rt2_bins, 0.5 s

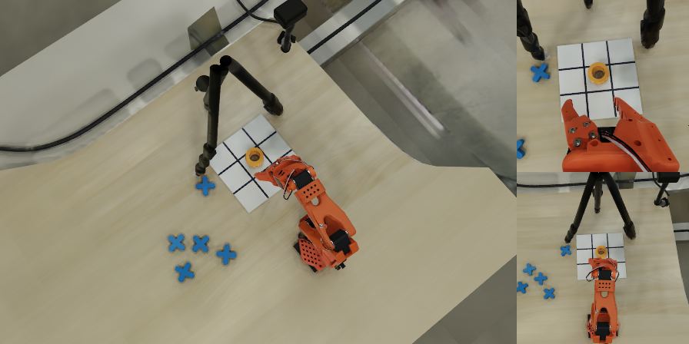R 180 -11 117, 52 -6 -85, -11 -99 0, 51. Camera -36 199 1166, 21 -16 -96, -62 -78 0

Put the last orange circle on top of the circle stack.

1 128 128 128 128 128 128 139
